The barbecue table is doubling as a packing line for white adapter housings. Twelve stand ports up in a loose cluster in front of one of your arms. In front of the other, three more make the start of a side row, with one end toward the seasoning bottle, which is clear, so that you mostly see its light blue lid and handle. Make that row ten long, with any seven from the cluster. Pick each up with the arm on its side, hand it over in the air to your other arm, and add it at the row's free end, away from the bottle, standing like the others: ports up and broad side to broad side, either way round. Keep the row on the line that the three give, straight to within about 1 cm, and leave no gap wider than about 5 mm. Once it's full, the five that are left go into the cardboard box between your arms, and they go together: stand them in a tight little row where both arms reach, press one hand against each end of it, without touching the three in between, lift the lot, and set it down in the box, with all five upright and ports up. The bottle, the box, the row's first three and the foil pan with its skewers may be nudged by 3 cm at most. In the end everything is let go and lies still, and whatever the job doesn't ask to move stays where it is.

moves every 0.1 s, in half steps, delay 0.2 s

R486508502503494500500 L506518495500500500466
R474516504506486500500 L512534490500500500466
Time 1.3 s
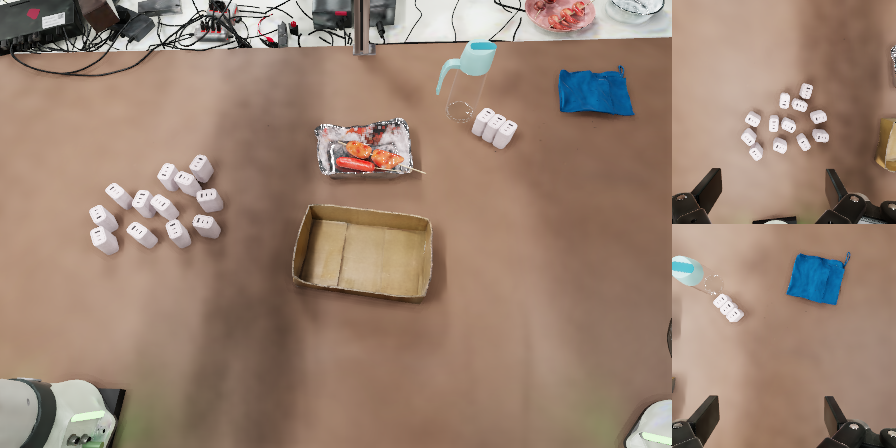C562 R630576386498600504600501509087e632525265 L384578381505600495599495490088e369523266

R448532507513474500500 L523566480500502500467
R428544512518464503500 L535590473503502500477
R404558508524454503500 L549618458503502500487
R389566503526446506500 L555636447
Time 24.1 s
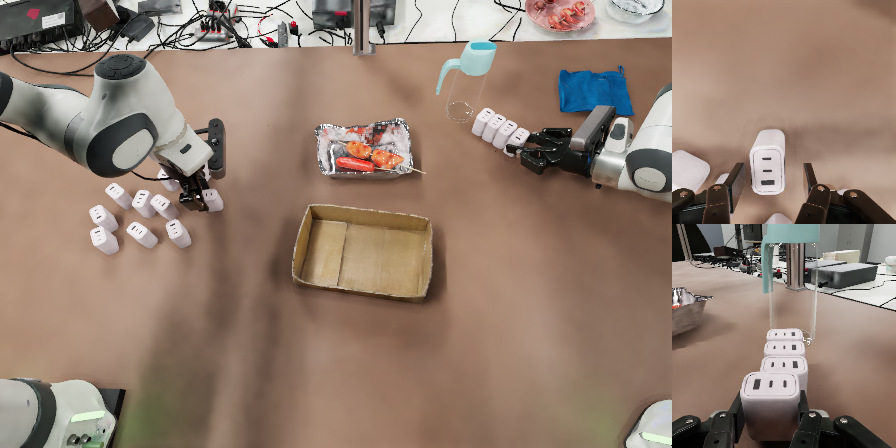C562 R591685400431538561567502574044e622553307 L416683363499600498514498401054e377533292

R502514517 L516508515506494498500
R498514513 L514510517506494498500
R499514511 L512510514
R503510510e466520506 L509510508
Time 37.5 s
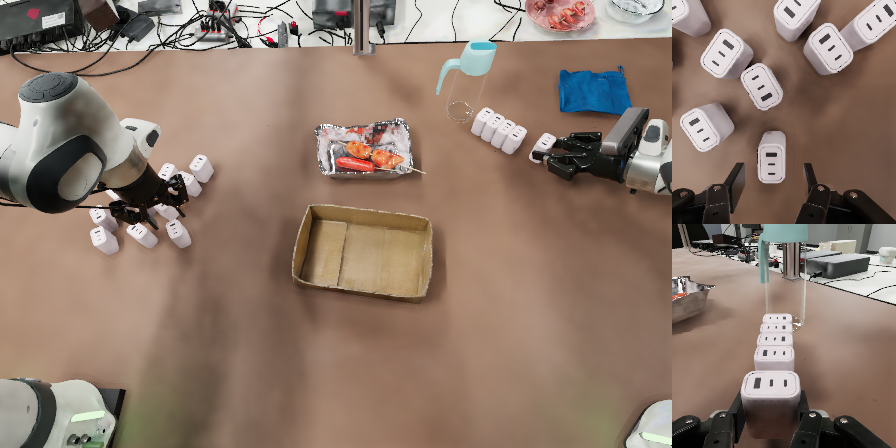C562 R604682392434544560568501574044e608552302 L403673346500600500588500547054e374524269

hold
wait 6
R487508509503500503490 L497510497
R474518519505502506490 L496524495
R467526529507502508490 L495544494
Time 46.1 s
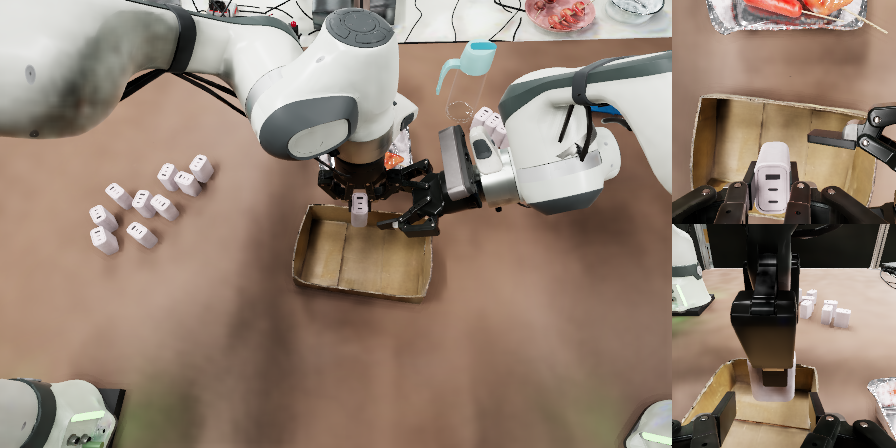C562 R508654338410544500501501600064e591536263 L502653340500600499600500498029e404540288

R462512511
R478518514503506497500
R486520515503506497500
R489520515503506497500
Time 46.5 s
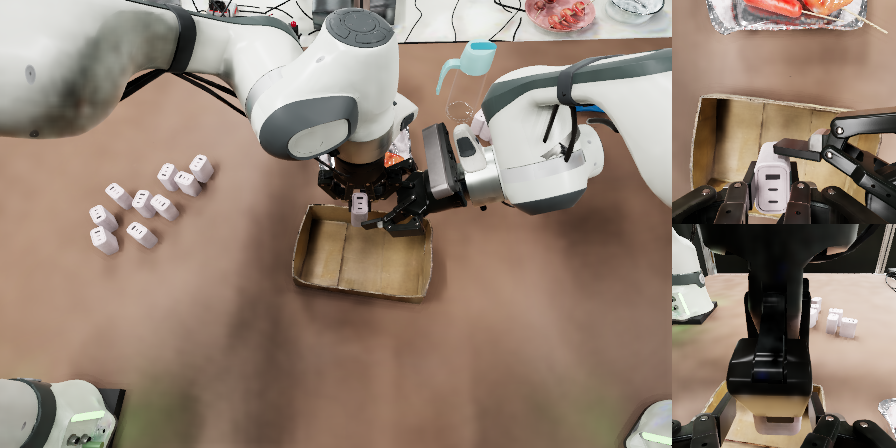C562 R501652337410543499500502600064e590537262 L502653340500600499600500498029e404540288

R490516513503504497500
R489516512
R489514509
R492512507
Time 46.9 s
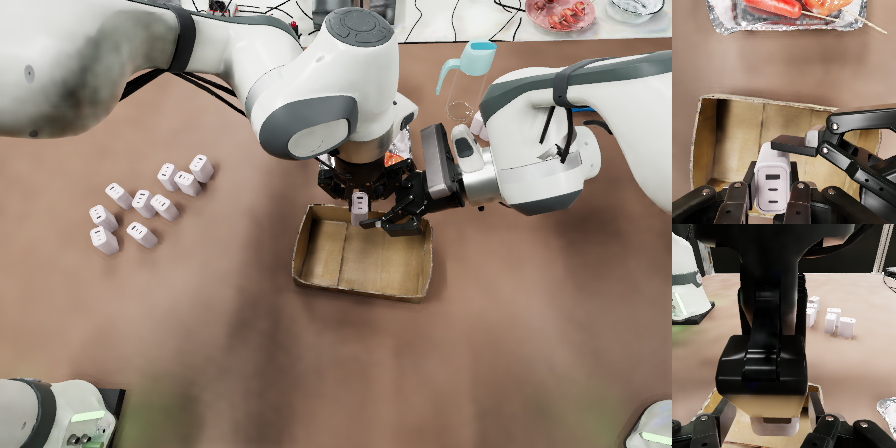C562 R501653338410543500501502600064e589537262 L502653340500600500600500498029e404540288

R495508504502502499460
R500502503502500499460 L497500500
R503498503500500500460
R504494502500500500460
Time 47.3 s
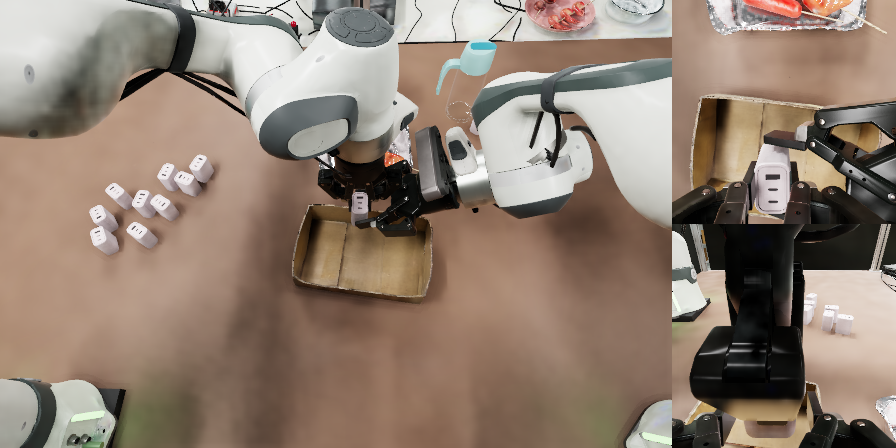C562 R499655339410544501502501600056e586539262 L502653340500600500600500498029e404540288

R505494503500500500460 L500500494
R505494503500500500460 L500500494
R504494502500500500460 L500500494499500498516
R504494502 L500500494499500498516
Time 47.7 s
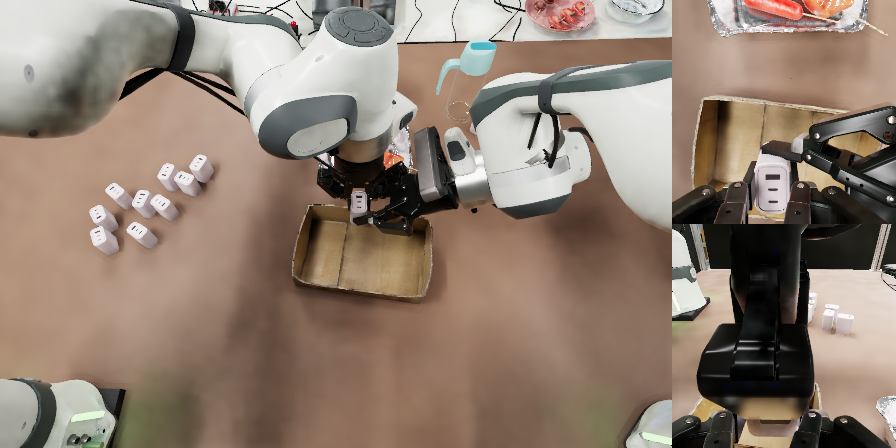C562 R499655339410544501502500600044e586539262 L501653340500600500600500498029e404540288

R505494503 L500500494499500498516
R504496499 L502500496499500498511
R500496494 L506482498
R499498490 L507464499
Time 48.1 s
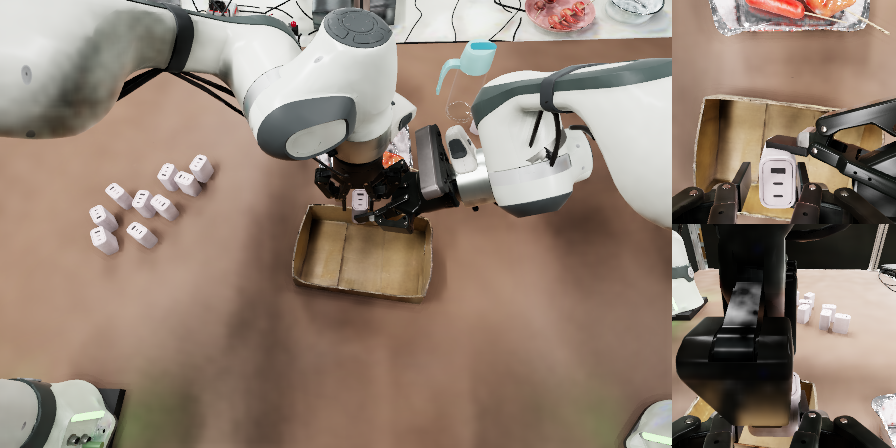C562 R500655340410544502503500600044e586539262 L501653340499600500600501498044e403539288

R498498489 L506444500
R499498490 L503430500
R518498490 L473436515
R536500490 L447448530
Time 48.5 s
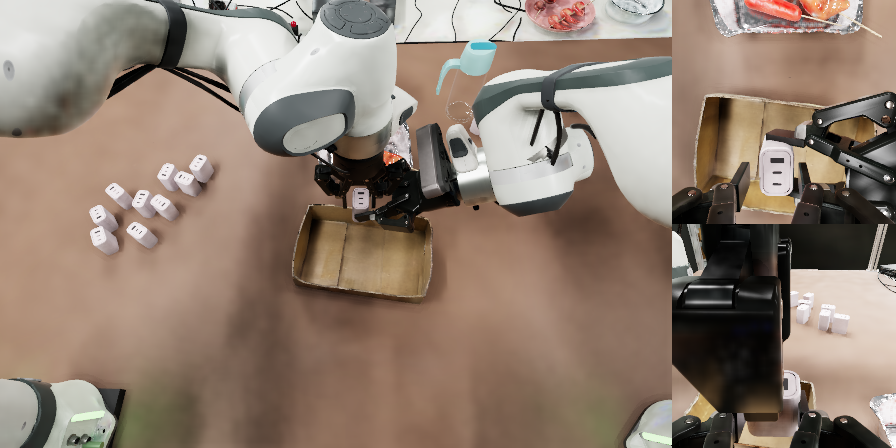C562 R500654340410544502502500600044e586539262 L501649340501600500600499499045e402538286

R571502497 L414476547497508503508
R602500505498504501490 L388498557497512503508
R631502527501512504490 L374514558497514503507
R649500541501520507490 L372520560498516501500
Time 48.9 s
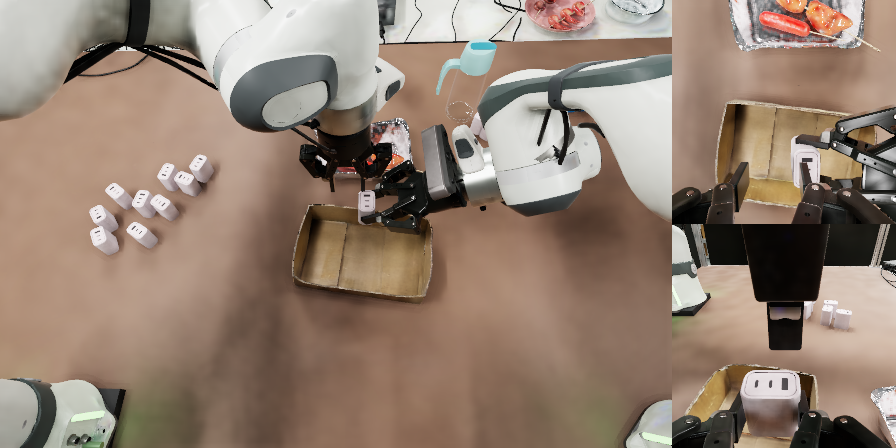C562 R504655340411546502502501600044e588538262 L494641344501600501600499498050e397534284

R658502552502526509490 L373522561499516498500
R659504559502528509490 L376522561500516497500
R656504561505528509490 L377522563500518497500
R654504566505528509490e544492536 L380520563502518496500
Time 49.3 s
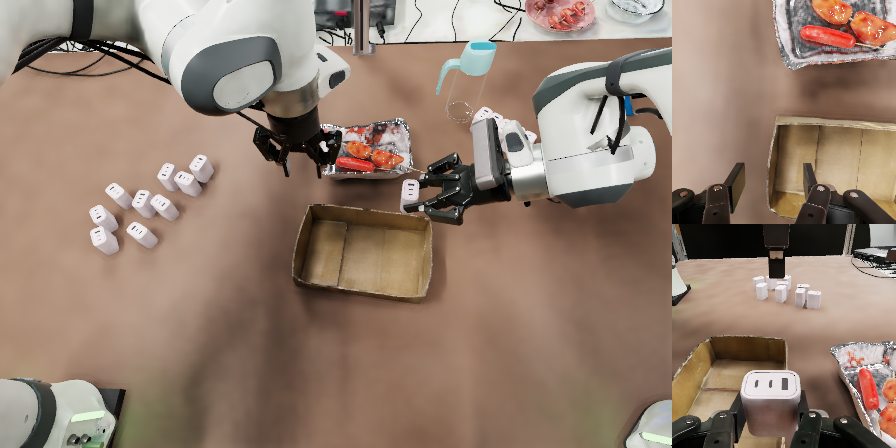C562 R526658348413548511514502599044e594535265 L475644353498600499600502491054e391531282

R651506568505528509490e535498538 L382520565502518496500
R651506571507530508490 L383522563502518496500
R652506573507530508490 L383524563502518496500
R653510574507530505490 L384528565502518496500
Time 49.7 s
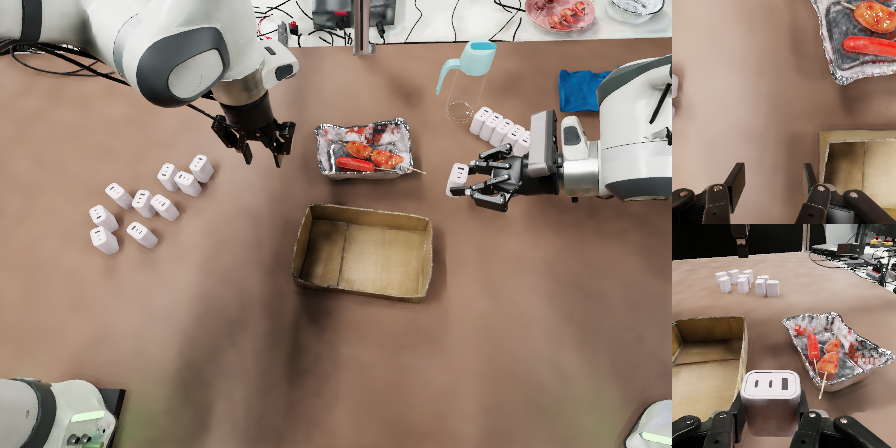C562 R550660358415547525530502595044e600534270 L455648363498600499599502484054e385530282

R655514576508530503490 L387536565502518496500
R654520578507530502490 L390542565502518496500
R656526580507530502490 L396554563502518496500
R655530586508532501490 L402564563500518497500
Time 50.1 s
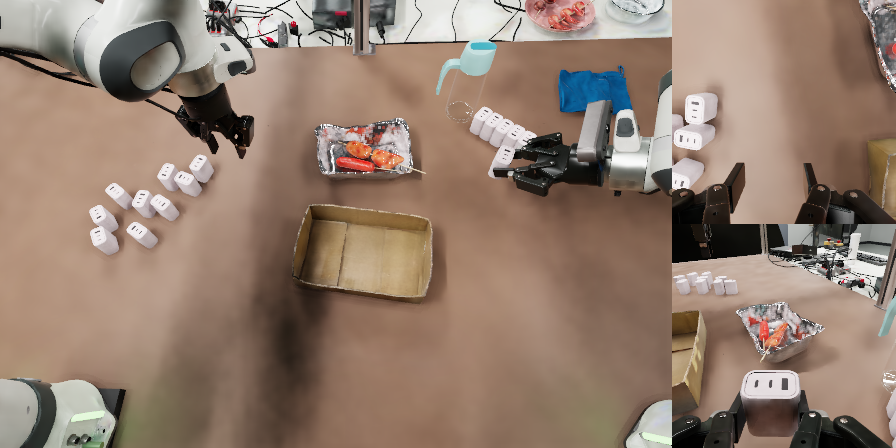C562 R570661368419546538544503590044e603534275 L438651371498600499597501478054e381529282

R651542589507532499490 L410574561500518497500
R645554592507530499490 L420582561500518497500
R609576578506524498490 L435582556500516497500
R576598564504518499490 L444578551502514499500
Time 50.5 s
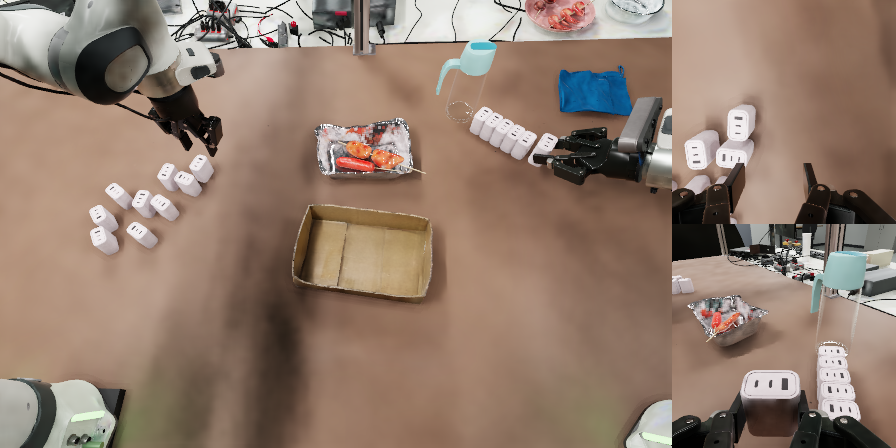C562 R596665378428545552560503580044e603539284 L419659379499600499595501470054e378530287

R536600545504510499490 L458566546502514499500
R515594532 L467556541503512500500
R507566526e458578549 L483538536501510502500
R507540523506500498490e468556533 L492524531501508502500
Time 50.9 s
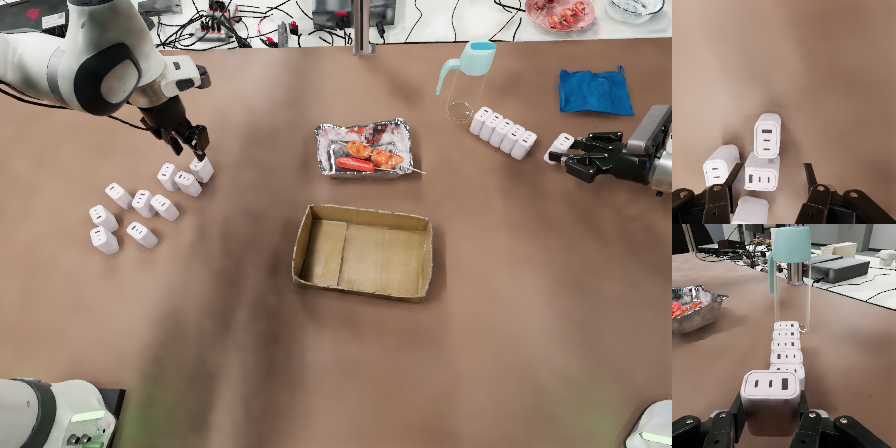C562 R607675385433545559567503574044e600549295 L409669384500600499594499466054e376533293

R511520522507500499490 L501514528501506502500
R508508519507502499490 L501510528503506500500
R508502519508502501490 L502510527503506500500
R507502518508502501490 L501512526503506500500
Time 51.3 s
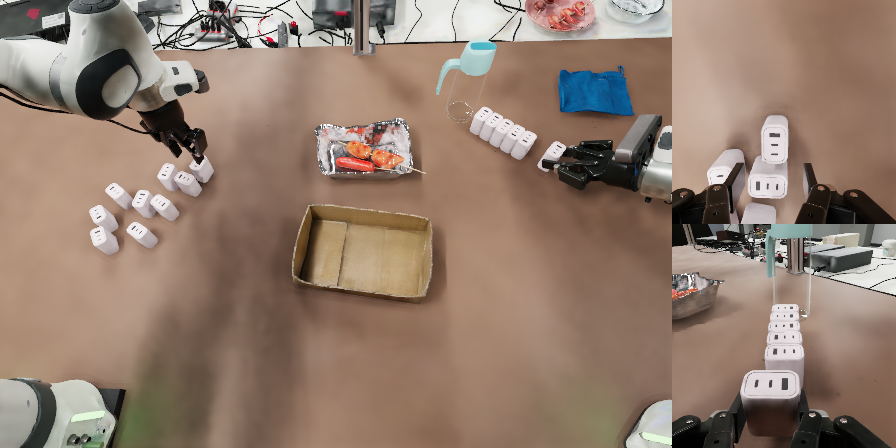C562 R607681386433546558567503574044e597555299 L408671384500600498593499464054e376535295

R508504512506502500490 L501512523
R507506508 L499510517
R505504503 L499508511
R504500502 L500502506
